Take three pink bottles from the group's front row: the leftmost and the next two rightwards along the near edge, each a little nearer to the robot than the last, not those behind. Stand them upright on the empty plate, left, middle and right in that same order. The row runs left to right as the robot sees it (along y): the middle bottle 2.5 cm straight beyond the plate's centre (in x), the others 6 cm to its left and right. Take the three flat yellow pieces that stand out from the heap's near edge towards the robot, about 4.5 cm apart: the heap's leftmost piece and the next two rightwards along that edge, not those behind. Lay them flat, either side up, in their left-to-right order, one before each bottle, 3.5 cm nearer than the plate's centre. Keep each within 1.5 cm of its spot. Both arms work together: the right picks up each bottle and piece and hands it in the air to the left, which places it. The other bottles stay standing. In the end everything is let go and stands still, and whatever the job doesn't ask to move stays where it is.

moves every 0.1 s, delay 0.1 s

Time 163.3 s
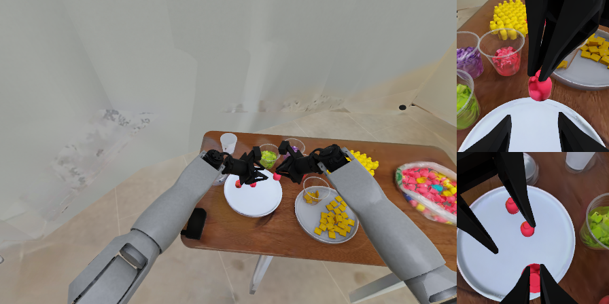C549 R543669376439572533549501587009e610637254 L535672375589545510511501401043e442633271 E500549

R498498500
hold
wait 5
L511502500
L522504499
L527505498
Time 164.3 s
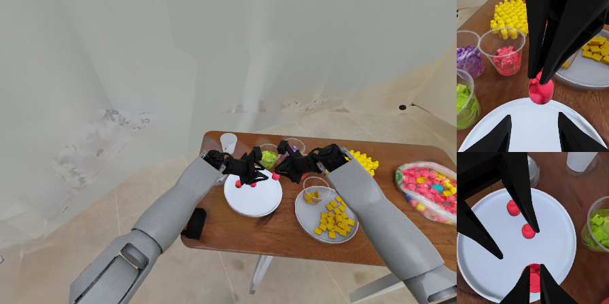C549 R543669376439572533549501587009e609637254 L540674375589545510511500401043e445633272 E500549

L526501498
L518500501
L512500502
L505500502
L501499502
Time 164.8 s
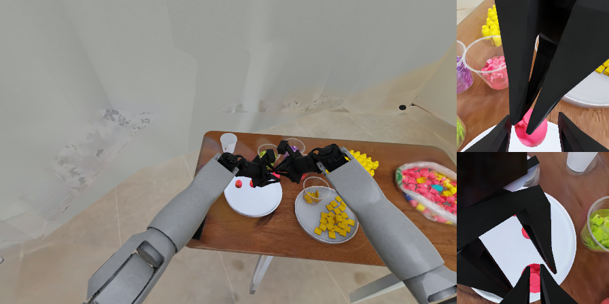C549 R543669376439572533549501587009e609637254 L547674375589545510511500401043e450633273 E500549

L499499501500500500475
L499499501500500500475
L499499502500500499486
hold
hold
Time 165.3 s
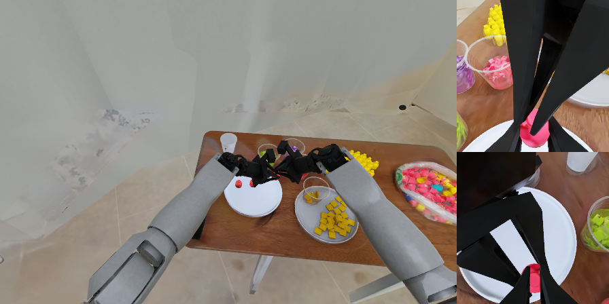C549 R543669376439572533549501587009e609637254 L547674375589545510511501401022e450633273 E500549

hold
R501499500500499500517 L500500499500501500506
R500499500500499500517
R501500501500500500512
L500498502
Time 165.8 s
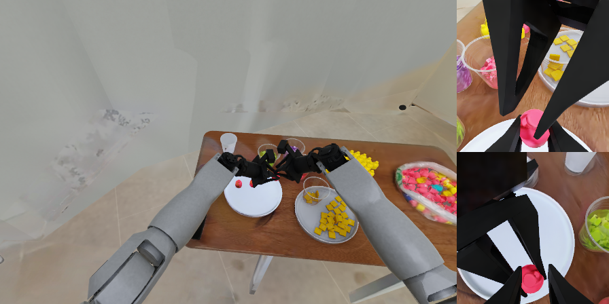C549 R543668376440572534549500587024e609637254 L547675375589545509510500400022e450633273 E500549

hold
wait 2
R502497498500502501500 L498499501
R504494497501504501500 L496500500
R510492492501511501500 L492500500500495500500
R515490488502516501500 L488501499500491500500
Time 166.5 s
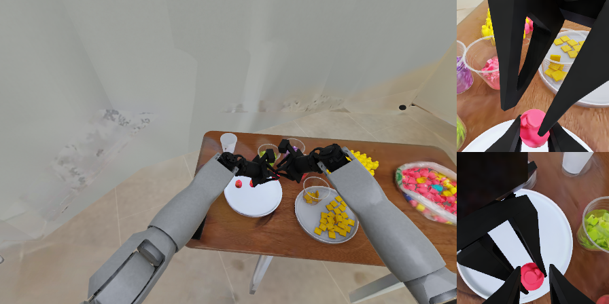C549 R545666376442571539554499584025e609638250 L546674376589544512512502401022e449634271 E500549

R518495479503518502509 L483504496499487500500
R517501471502517502509 L480510494498484501500
R519508467501518502505 L486511498498483500500
R519510466501519502500 L493511502498483500500
R520509468502520503500e469518444 L502510505498483500500
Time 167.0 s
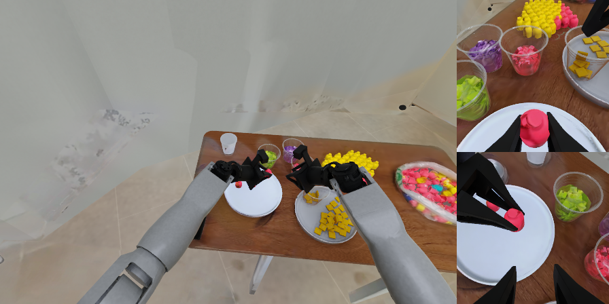C549 R558664366458567561580496560033e602646227 L537676380580545540544502410022e448640261 E500549

R519509467502519503500e464516445 L511508505498484499500
R519510466502519503500 L515511503499484498500
R519511467502519503500 L513516501499484499500
R518513469502519503500 L509521497498483500500
R518514471502519502500 L507522495498483499500
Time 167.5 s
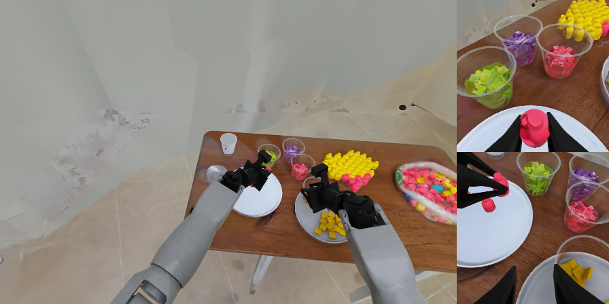C549 R568667353476562574594497534033e587651206 L540680385566544561567502426022e457644254 E500549

R517516472502519502500 L506521494498483499500
R516518473502518503500 L506522493498484499500
R516521475503519503500 L506520493498484499500
R517523476502519502500 L505518494498483499500
R515524476502519502500 L506513494499491499500
